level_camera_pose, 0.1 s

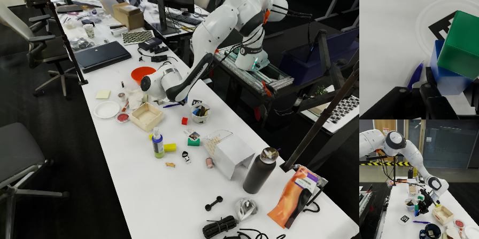R 20 788 896, 50 71 49, 67 5 -74, 30. Camera 848, 0 73 69, 100 0 0
R505697474550571549567505426030

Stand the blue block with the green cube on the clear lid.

R512694475564570532545500411000
